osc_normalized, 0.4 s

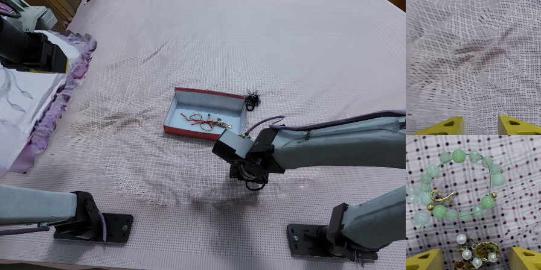R 179 -111 14, 34 -6 -94, -14 -99 1, 43. L 278 361 310, 49 2 -87, 1 -100 -2, 22. Camera -69 -5 548, 59 6 -81, 6 -100 -3

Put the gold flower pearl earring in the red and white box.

[-0.004, -0.007, -0.005, -0.005, 0.000, 0.004, 1.00, 0.000, 0.000, 0.000, 0.000, 0.000, 0.000, 0.52]
